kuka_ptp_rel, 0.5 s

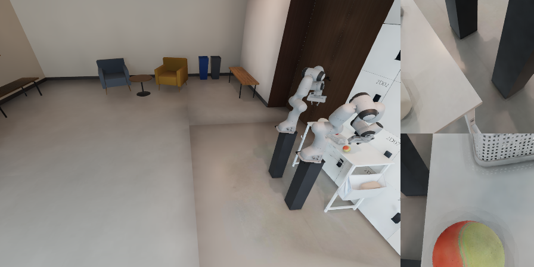R joints -96 27 85 -156 -16 149 -39, 379 -227 124, -9 33 -94, 100 1 -9, 77. L joints 0 6 35 -129 -16 110 -148, 385 471 214, -19 -38 -90, -84 53 -4, 40. Camera -1235 -1528 1206, 7 83 -56, 100 -9 0

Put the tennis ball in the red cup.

R: PTP_REL {A1 14.13, A2 0.05, A3 -13.88, A4 -0.29, A5 -1.14, A6 6.83, A7 0.59}
R: GRIP(78.0)
L: GRIP(40.5)
